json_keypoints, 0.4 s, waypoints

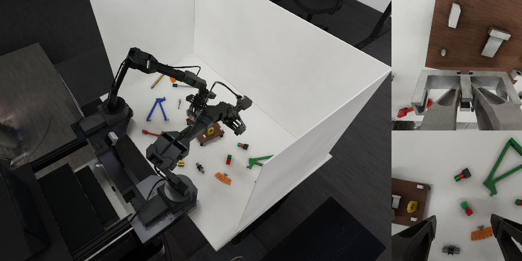R 347 -237 271, 41 4 -91, 2 -100 -3, 67. L 323 14 112, -23 -3 -97, 7 -100 2, 12. Camera -222 -696 1231, 36 46 -81, 79 -61 0
{"right": {"points": [298.5, -242.2, 380.8, 346.3, -193.8, 272.8, 348.3, -280.9, 269.8]}, "left": {"points": [350.6, 17.5, 229.1, 323.8, -2.0, 112.7, 321.7, 29.6, 112.2]}}

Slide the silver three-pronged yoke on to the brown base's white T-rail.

{"right": {"points": [298.5, -242.2, 380.8, 346.2, -193.8, 272.7, 348.3, -280.9, 269.8]}, "left": {"points": [349.1, -24.0, 194.1, 317.0, -29.2, 78.1, 320.6, -9.5, 78.0]}}
